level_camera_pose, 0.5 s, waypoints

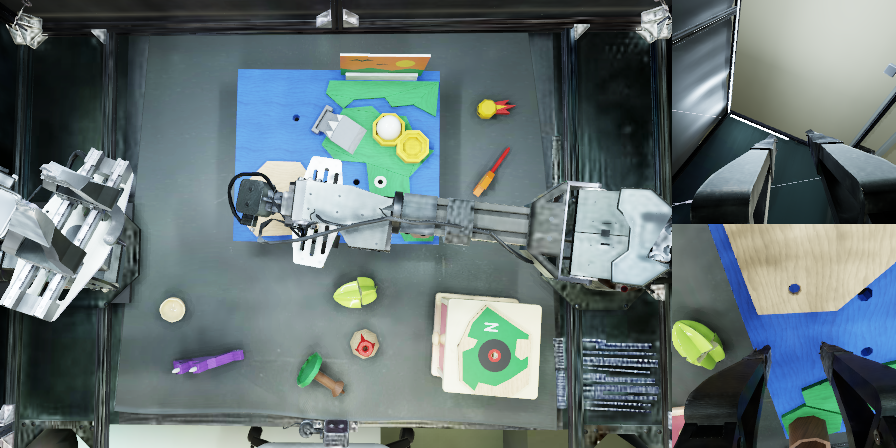R -25 732 49, 5 100 -1, 19 0 98, 33. L -209 312 39, 24 -93 27, -29 -33 -90, 19. Camera 861, -2 100 5, 100 2 0
R494683262505600499519500598033 L448578260524407527471467410019

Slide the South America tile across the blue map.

R496686263504600500517499598034 L448578260525407526471467410020
